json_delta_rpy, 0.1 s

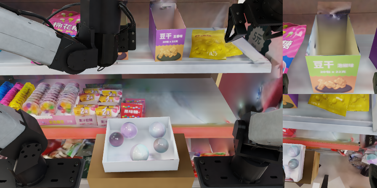R 201 -259 146, 58 7 -81, 13 -99 0, 97. L 298 84 123, 99 7 -11, 7 -100 -2, 98. Camera -237 2 306, 80 -2 -60, -2 -100 0

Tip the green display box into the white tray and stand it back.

{"right": {"grip": 1.00}, "left": {"position": {"x": 0.4, "y": -0.4, "z": -0.5}, "grip": 1.00}}
